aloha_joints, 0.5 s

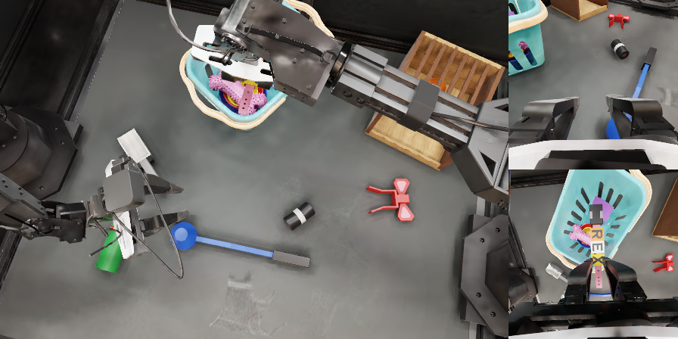R joints -13 36 -41 -17 89 78, 178 52 183, 28 5 -96, 0 -100 -6, 25. L joints -31 -1 59 91 46 -136, -21 130 79, 41 -71 -58, -86 -50 1, 43. Camera -115 -29 700, 28 8 -96, 24 -97 -1
[-0.538, -0.023, 1.031, 1.583, 0.811, -2.378, 0.61, -0.225, 0.623, -0.715, -0.292, 1.551, 1.355, 0.36]

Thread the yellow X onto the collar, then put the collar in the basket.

[-0.538, -0.023, 1.031, 1.583, 0.811, -2.378, 0.63, -0.255, 0.805, -0.904, -0.402, 1.659, 1.749, 0.00]
